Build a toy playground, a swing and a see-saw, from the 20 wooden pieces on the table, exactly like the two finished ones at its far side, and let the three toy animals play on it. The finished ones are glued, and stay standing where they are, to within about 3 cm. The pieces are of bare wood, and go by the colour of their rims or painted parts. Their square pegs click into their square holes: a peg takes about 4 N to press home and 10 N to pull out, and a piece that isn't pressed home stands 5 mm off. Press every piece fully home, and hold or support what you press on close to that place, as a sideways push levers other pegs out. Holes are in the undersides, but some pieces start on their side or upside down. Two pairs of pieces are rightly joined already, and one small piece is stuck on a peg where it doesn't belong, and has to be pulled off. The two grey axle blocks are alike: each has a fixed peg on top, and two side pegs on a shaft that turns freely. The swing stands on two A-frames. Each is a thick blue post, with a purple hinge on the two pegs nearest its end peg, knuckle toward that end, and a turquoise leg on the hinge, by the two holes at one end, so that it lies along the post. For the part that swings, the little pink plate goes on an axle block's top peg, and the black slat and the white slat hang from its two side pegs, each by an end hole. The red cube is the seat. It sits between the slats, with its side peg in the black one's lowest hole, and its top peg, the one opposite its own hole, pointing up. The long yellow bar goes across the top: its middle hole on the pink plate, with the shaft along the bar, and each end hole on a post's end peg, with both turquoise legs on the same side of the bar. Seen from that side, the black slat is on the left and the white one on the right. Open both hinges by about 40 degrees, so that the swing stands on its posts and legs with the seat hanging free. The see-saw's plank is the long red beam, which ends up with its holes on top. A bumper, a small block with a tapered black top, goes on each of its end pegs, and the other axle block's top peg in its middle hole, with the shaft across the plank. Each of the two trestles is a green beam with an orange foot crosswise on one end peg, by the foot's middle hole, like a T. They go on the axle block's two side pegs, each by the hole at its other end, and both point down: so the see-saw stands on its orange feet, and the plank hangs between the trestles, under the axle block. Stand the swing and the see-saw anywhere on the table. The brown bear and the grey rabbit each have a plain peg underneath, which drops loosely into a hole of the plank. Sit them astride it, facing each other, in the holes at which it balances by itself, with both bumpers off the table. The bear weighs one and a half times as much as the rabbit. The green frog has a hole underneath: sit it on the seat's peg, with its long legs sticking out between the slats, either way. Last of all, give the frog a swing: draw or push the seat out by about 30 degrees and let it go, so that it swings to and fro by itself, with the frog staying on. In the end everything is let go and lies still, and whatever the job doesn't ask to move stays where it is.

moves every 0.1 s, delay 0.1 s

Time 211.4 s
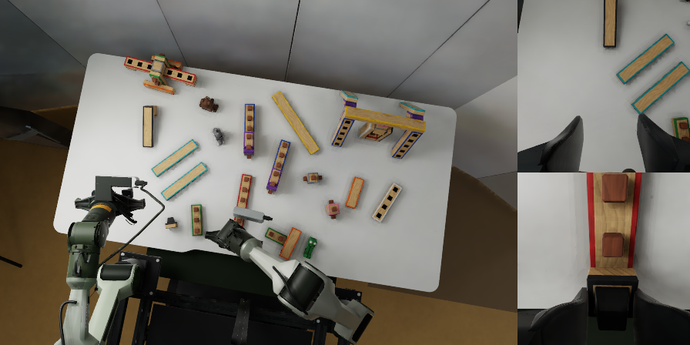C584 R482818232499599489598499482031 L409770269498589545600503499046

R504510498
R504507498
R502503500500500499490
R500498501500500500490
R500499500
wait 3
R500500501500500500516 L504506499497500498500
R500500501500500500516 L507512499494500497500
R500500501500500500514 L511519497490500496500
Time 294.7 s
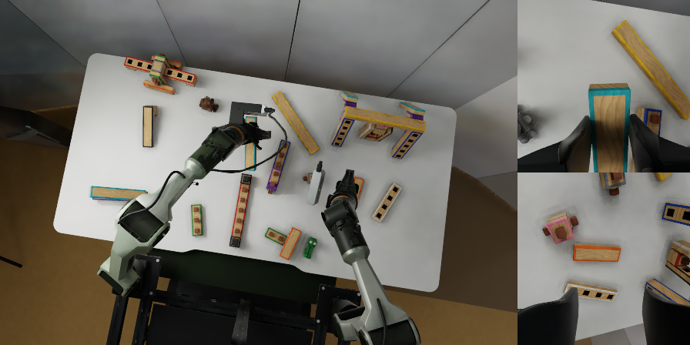C584 R557779266525593525508472596046 L494795316530589536595472490031

R483507514494477488500 L508496506502496496490
R482507514494476488500 L506493506503498497490
R481507514494476488500 L505492506503500498490
R480507514494476487500 L504492506503500498490
R479507513494477487500 L504492505
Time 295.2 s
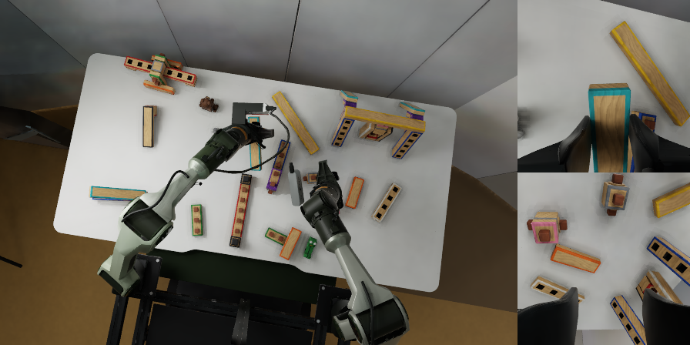C584 R549781272529592528476478595046 L495796316530588536595470493031

R478507513495477487500 L504492505
R477507513495477487500 L503493505
R476507513495477486500 L502494504
R474507513496476486500 L501496502
R473507512496476486500 L500497501
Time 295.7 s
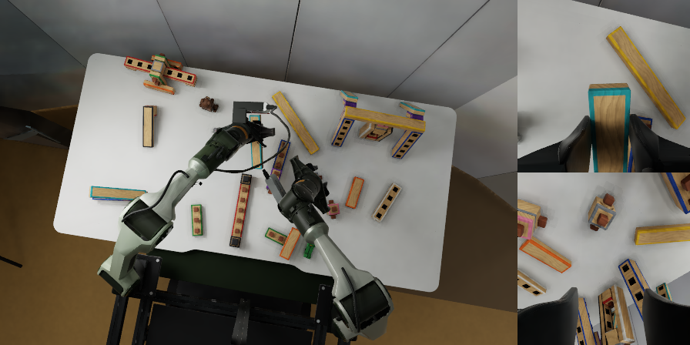C584 R537784279532588534442490581046 L496795317531587538595469492031

R472507512497477486500
R470507512497477486500
R469507511497477486500
R468507511497477486500
R467506510498477486500
